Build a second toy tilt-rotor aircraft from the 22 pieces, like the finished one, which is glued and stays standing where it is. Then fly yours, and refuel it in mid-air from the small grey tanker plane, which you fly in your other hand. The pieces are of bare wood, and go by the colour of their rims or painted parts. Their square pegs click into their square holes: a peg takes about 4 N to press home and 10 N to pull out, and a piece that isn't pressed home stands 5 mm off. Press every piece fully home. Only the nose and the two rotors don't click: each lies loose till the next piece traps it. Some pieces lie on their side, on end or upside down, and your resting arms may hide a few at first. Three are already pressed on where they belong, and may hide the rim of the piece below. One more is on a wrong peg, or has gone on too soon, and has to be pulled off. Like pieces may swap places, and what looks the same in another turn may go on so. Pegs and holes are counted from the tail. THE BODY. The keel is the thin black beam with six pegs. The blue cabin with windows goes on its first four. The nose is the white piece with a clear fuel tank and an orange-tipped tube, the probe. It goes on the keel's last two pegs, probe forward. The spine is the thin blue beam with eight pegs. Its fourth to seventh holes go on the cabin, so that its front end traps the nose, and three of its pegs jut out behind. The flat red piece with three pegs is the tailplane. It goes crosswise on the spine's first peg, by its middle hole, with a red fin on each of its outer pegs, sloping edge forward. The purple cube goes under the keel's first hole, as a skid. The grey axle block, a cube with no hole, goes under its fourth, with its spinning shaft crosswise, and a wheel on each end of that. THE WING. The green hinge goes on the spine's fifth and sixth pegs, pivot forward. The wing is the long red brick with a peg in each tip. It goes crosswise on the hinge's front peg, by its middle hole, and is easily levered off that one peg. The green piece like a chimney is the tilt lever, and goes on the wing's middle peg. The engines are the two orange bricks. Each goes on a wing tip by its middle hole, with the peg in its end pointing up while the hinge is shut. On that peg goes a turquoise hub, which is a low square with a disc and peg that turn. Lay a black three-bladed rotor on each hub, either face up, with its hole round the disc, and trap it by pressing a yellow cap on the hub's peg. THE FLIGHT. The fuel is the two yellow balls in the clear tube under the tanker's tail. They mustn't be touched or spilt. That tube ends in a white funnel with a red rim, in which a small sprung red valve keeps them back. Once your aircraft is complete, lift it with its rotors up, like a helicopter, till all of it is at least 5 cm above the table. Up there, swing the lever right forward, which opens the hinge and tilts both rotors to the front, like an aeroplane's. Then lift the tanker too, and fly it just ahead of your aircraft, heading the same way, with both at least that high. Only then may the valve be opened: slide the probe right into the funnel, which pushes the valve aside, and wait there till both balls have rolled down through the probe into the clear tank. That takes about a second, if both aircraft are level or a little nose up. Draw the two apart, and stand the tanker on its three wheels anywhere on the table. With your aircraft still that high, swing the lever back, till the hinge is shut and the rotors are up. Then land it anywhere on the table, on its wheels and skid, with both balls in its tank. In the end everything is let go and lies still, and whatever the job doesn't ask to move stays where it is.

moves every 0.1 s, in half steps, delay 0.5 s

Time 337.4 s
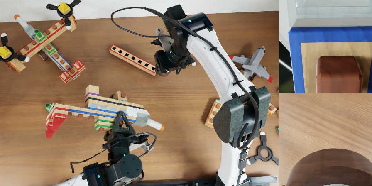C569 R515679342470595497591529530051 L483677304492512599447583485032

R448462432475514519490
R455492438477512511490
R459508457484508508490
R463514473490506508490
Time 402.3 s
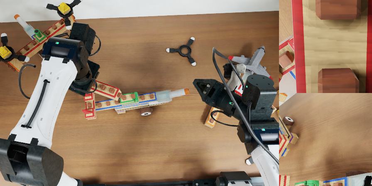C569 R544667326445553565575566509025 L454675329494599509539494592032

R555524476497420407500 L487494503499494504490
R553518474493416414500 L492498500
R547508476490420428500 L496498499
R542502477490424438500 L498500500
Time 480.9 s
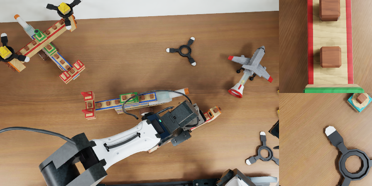C569 R608674291528591531575499434056 L539705301544587523546500411031

hold
L500504500
L498508500500498502490
L498514500499498504490
L497518497
L497516497
L495516495
L494516492497500505490
L494516492497500505490
L494516492497500505490
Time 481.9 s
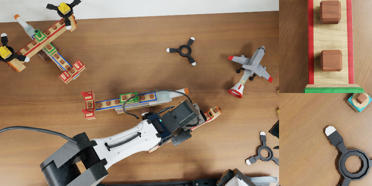C569 R608674291528591531575499434056 L540705301544587523546500411031

L492516492497500505490
L491514494497500505490
L491514494497500505490
L491514494
L493514494
L493512496
L493512496
L493512496
L493512496
L493512496
L495512497
L495512495
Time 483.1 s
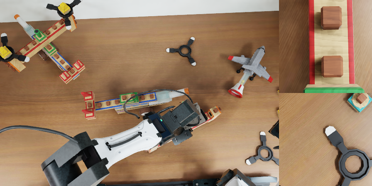C569 R608674291528591531575499434056 L541705301544587523546500411031

L493512494
L493512496
L493512496
L500498498500500500490
L506484499503500497490
L501484494500502498490
L496486491
L492494490500500502490
L486502489499500506490
L490500491501500504490
L495496495502500500490
L495498495
L493498494
L491498494
L492498492
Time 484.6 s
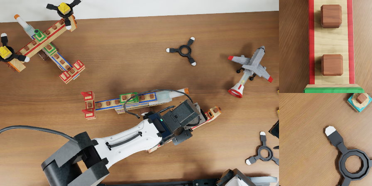C569 R608674291528591531575499434056 L540705301544587523546500411031

L492498492
L493498494
L493498494
L493498494
L495498495
L497498495
hold
L508490502
L510488502
L510488502
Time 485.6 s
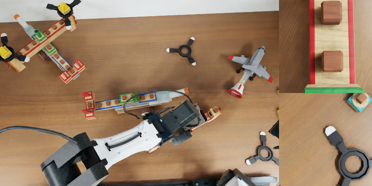C569 R608674291528591531575499434056 L540705301543587524546501411031

L510488502
L507484504
L505480503
L505478503
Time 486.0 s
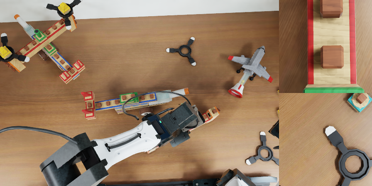C569 R608674291528591531575499434056 L538706300541588523546502411031

L505478505
L503486505500500498490
L501494502500500500490
L505490505500500498490
L510486509503500495490
L510486509
L507490506
L507490506
L507490506
L507490506
L507490506
L507490506
L507490506
L507490506
L507490506
L507490506
L507490506
L507490506
L505490505
L505492503
L503494503
L503494503
L501496502
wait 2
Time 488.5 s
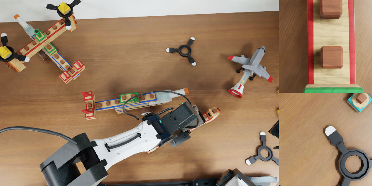C569 R608674291528591531575499434056 L538706300542588523546502411031

hold
L504490501
L507480504503500497490
L498492500500500500490
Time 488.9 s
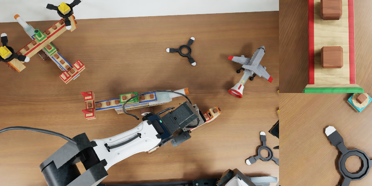C569 R608674291528591531575499434056 L539705300542588523546502411031

L483514492496500507490
L483520492494500507490
L489518493497500505490
L490518491
L490518491497500505490
L487518493497500505490
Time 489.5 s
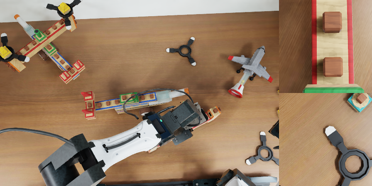C569 R608674291528591531575499434056 L540702301544586525546502411031

L487518493497500505490
L487518493497500505490
L487518493497500505490
L487518493497500505490
L490518491497500505490
L490518491497500505490
L491514494
L493512496
L494508499
L496508499
L497506497
L497506497
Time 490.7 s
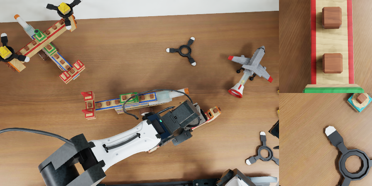C569 R608674291528591531575499434056 L540703301544587524546502411031

L498506500
hold
hold
L500506500
L498512500498500501490
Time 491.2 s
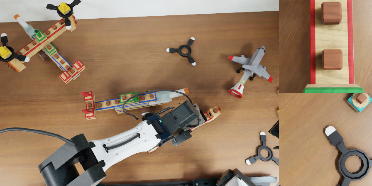C569 R608674291528591531575499434056 L539704301543587524546502411031

L498516500
L499518498497502503490
L499514496
L501514496
L500514498
L499514498
L500514498
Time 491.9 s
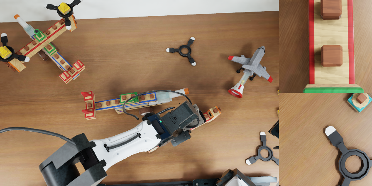C569 R608674291528591531575499434056 L539705300542588524546502411031

L500514498
L499510498
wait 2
L490518491497500503490
L478534487494500507490
L466552480491498512490
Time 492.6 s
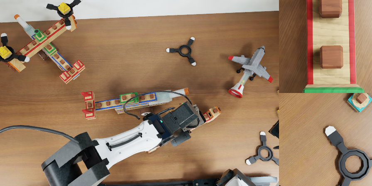C569 R608674291528591531575499434056 L539706300541588523545502411031

L455564473487498520490
L450570470484498523490
L448572469484498523490
L435578462483498527490
L424582455483498529490
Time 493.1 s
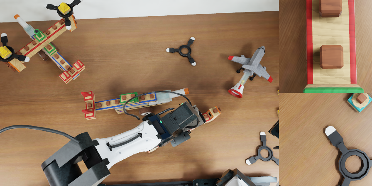C569 R608674291528591531575499434056 L539707300542588523545502411031

L448570467485500527490
L469560476485500527490
L448568467482500531490
L425580460480498534490
L443562470486498523490
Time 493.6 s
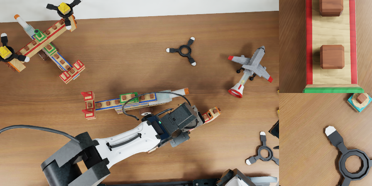C569 R608674291528591531575499434056 L539707300543587523545501411031

L467538482493498513490
L482520490497500505490
L495506497500500500490
L500504498501500496490
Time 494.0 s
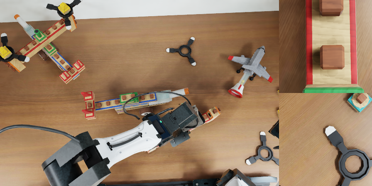C569 R608674291528591531575499434056 L538707300542588522545501411031

L504502501503500495490
hold
hold
hold
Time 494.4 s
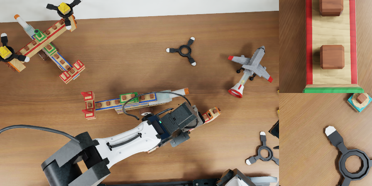C569 R608674291528591531575499434056 L538707300542588523545501411031

hold
hold
hold
hold
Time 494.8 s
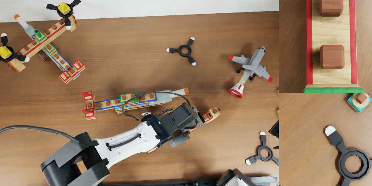C569 R608674291528591531575499434056 L538707300543587523545501411031

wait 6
L502502500500500498525
L502502500500500498525
L502502500500500498521
L504494501
L505492503
L503492503
L503478503
L503464503503500497500
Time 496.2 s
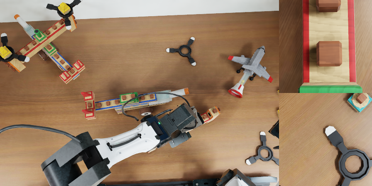C569 R608674291528591531575499434056 L538709300543587523545501411055

L503430503506500493500
L507394506509500488500
L510368511510500484500
L510362511510500484500
L501394504507500489500
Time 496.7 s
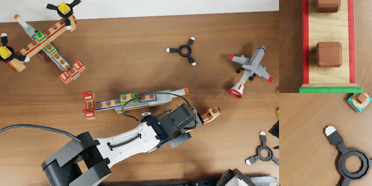C569 R608674291528591531575499434056 L538709299542588522545501411055

L496422501506500493500
L492448498503500497500
L494460499502500499500
L500460502
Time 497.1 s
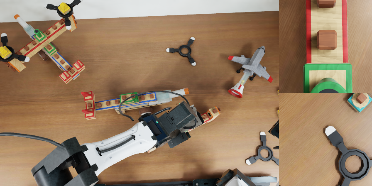C569 R608674291528591531575499434056 L536698298543588522545501411055

L506456508506498493500
L508456508506498491500
L508454508506498491500
L508456508506500491500
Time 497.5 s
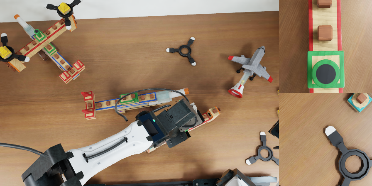C569 R608674291528591531575499434056 L534694297541589521545501411055

L508456508506500491500
L508462508506500493500
L503478505
L500494502
hold
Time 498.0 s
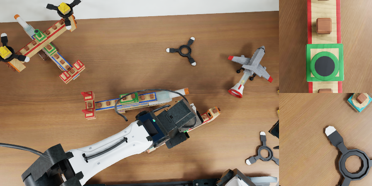C569 R608674291528591531575499434056 L533694296540589520545500411055

hold
R509506504497504503500 L501486502503500497500
R519512508494508509500 L505470505504500493500
R542528520490524518500 L481466518503492497500
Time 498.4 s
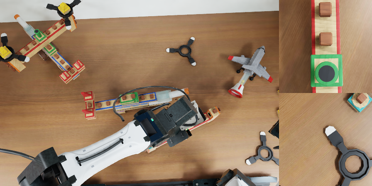C569 R608674291528591531575499434056 L534689297543587522545501411055

R564534532488538524500 L460470530500486500500
R582552538487554528500 L422474553500474500500
R590570538486566532500 L399474571500466500500
R587578531487572528500 L372476573500458500500
R584584526488574526500 L358488563497456503500
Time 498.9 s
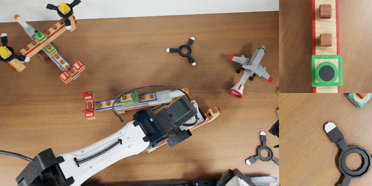C569 R610677291524593527574500433056 L534687298544587523545501411055

R568576518490568518500 L347500546493454504500
R558566514491562512500 L344506535492452506500
R543542510494548507500 L344508519492452506500
R535528508495538503500 L344508508491450504500
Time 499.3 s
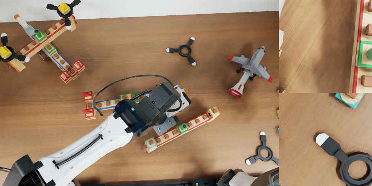C569 R624692298508599509550504414056 L518679310540586532561501421055

R525510506499526498500 L341512493491448504500
R521502507501520496500 L344514482491446504500
R518496504501512494500 L348516464491446502500
R516496504501508496500 L350516455491442502500
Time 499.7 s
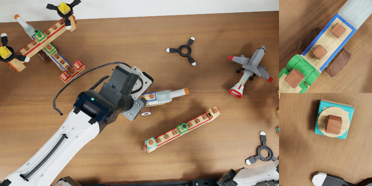C569 R632705300498600500522500402056 L491674319529586541581501441055

R514496501501506496500 L364520441489444502500
R514496501501506496500 L376524432487444501500
R512498501 L403530432488452499500
R508498502 L422530437488458499500
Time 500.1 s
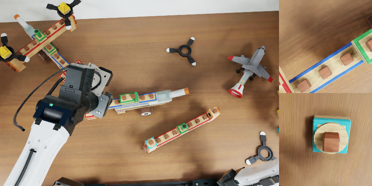C569 R633707300497600499512500401056 L463672318514587547595501469055

R504500499 L450532449486470497500
L468532462486478497500
L486532474486488497500
L494532480488492497500
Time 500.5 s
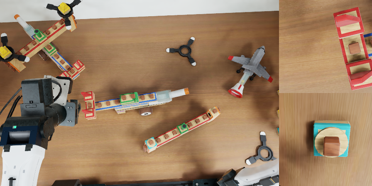C569 R634707300498600500510500401056 L443670309500588548600501497055

L499530487488494497500
L498530489490494498500
L498528491490496498500
L498528491490496498500
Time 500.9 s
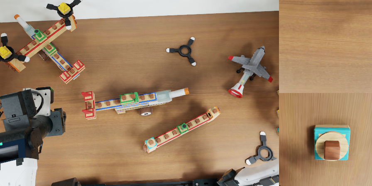C569 R635707300499600500509500400056 L434671302493589546599501513055

L498528491490496498500
L499522494492496498500
L499514498494496499500
L498510500
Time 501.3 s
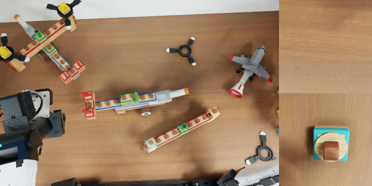C569 R635707300499600500509500400056 L434671301493589545599501514055

L500506500
hold
hold
hold
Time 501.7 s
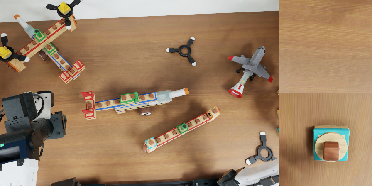C569 R635707300499600500509500400056 L434674300493590542599500515055

R492512498497498503500
R487524495497498505500
R481546492494498507500
R474564488492498508500
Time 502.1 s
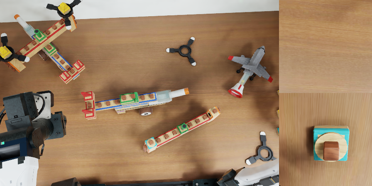C569 R635707300499600500509500400056 L434675300493591541599500516055

R473570485492498508500
R476564488494498507500
R481550492
R483544492
R481540492497498505500
